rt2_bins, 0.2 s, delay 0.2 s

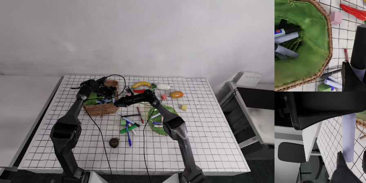R 400 130 175, -14 94 -31, 29 -26 -92, 29. L 468 160 196, 37 -44 -82, 5 -87 49, 15. Camera -65 10 894, 63 -2 -78, 1 -100 3

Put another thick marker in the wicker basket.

0 128 111 126 105 142 114 178 135 140 130 147 120 107 255
